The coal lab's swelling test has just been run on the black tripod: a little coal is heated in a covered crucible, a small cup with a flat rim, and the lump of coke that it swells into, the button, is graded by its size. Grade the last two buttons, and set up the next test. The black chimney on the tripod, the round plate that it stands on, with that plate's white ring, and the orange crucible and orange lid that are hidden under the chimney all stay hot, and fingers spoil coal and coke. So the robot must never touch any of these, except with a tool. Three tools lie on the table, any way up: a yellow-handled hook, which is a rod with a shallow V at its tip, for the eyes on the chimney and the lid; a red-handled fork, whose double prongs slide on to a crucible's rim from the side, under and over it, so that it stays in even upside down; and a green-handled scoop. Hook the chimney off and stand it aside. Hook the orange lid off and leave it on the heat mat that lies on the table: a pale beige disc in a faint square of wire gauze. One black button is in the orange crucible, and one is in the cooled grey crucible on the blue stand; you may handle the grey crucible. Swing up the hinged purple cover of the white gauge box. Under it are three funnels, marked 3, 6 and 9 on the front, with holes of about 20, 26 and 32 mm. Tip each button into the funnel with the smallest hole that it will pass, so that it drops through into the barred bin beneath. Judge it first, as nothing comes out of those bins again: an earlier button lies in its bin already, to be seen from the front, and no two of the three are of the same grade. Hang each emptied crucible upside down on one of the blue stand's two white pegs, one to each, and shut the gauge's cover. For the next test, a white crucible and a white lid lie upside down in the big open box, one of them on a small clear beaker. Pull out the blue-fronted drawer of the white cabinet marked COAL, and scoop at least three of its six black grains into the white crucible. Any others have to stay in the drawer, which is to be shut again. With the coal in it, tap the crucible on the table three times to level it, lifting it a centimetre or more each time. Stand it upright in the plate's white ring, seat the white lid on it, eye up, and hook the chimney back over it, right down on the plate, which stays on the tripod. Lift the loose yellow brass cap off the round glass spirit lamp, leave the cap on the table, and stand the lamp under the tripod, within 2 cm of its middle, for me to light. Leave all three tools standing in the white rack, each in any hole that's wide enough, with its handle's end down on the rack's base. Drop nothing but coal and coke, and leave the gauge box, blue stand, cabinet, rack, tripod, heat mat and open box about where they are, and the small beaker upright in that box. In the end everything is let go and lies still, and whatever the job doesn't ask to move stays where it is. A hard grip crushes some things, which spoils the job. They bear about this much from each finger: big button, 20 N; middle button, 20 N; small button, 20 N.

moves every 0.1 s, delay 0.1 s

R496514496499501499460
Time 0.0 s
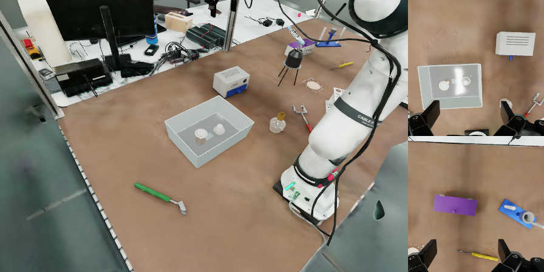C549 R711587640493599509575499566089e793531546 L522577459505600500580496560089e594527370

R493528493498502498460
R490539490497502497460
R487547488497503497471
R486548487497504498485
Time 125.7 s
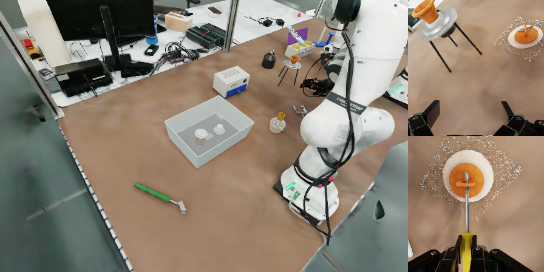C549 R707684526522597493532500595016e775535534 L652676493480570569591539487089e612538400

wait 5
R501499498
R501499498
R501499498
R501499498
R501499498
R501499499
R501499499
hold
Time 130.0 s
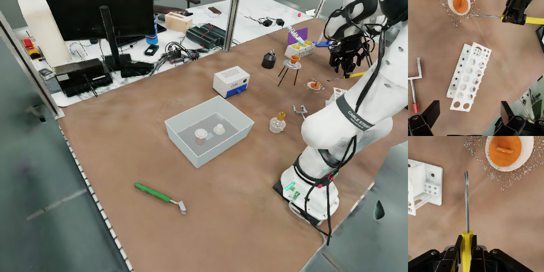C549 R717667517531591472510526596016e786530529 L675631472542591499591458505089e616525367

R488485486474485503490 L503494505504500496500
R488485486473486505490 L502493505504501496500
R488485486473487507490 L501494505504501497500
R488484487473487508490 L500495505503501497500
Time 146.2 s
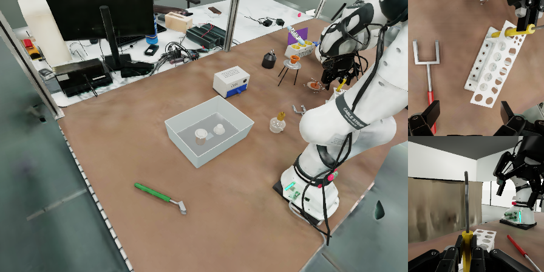C549 R695658490498496400400498502016e771567578 L666652457527596495596474510089e615525365

R502501499 L449564406498503522500e486497476
R502501499 L457546419500504517500e484497475
R502501499 L468526441501504511500e485497475
R502500500 L480508465502502506500e486497477
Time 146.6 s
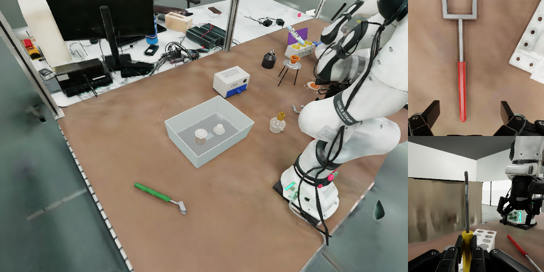C549 R696658490498496400400498502016e771567578 L653675431504599489600496508089e614525364

L488496484503501503500
L492491495503501502500
L493490498503501501500
L494491498503501501500
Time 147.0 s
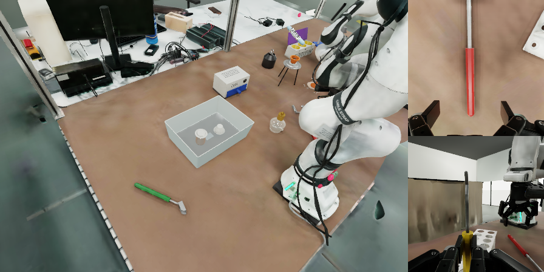C549 R696658490498496400400499502016e771567578 L650677426501599489600499507089e613524362

L494492497
L494492497
L494492496
L494492496
L494492496
L494493496
L494493496
L495493497
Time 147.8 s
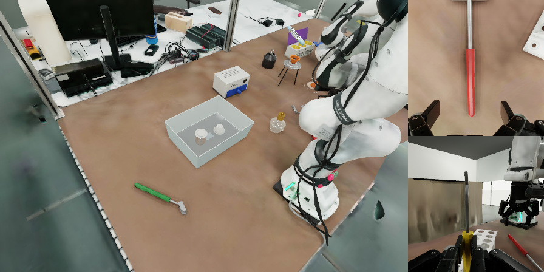C549 R696658490498496400400499502016e771567578 L650677426501599489600500507089e612524362

L496493498
L496494498
L496494498
L496495498
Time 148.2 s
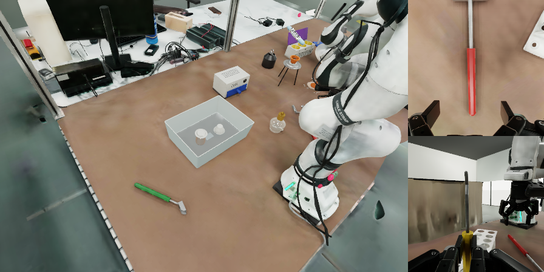C549 R696658490498496400400499502016e771567578 L649676425501599490600500507089e612524361

L497495498
L497495498
L497494499
L497494499
L497494499
L497495499
L497495499
L497495498
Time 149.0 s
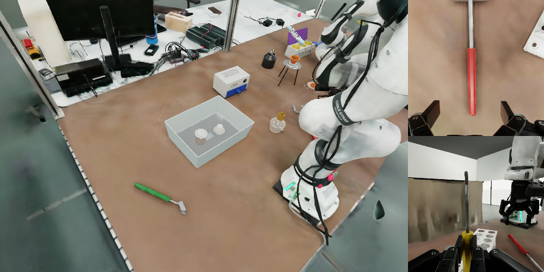C549 R696658490499497400400499502016e772566578 L649676425501600490600500507089e612524361

L497496498
L497496498
L497496498
L498497499
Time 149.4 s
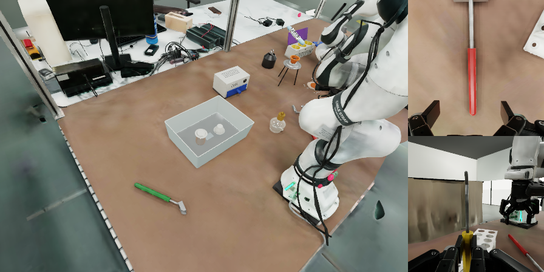C549 R696658490499497400400499501016e772566578 L649676425501600491600500507089e611524360

L498497499
L498497499
L498497499
L498497499
L498497498
L498497498
L499498498
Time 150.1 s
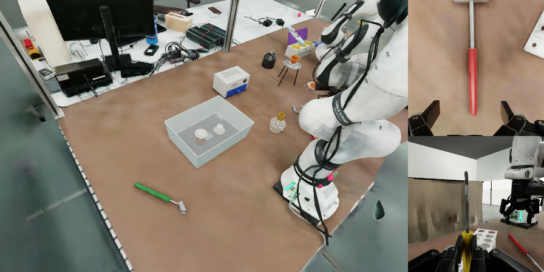C549 R696658490499497400400499501016e772566578 L649676425500600491600500507089e611524359

hold
hold
hold
hold
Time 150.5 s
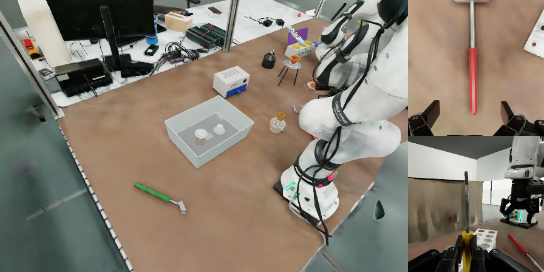C549 R696658490499497400400499501016e772566578 L649675425501600492600500507089e610524358

R500500499500500500520
R500500499500500500520
R500500499500500500520
R500500499500500500511
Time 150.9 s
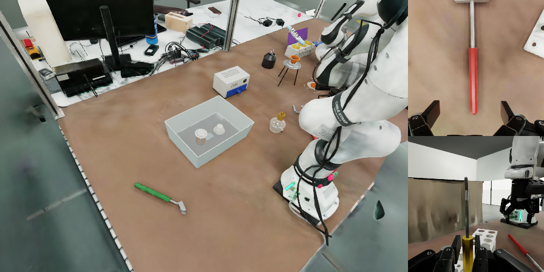C549 R696658490499497400400499501030e772566578 L649675425501600492600500507089e610524358

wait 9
R499499511
R499497523
R499495536
R499494546
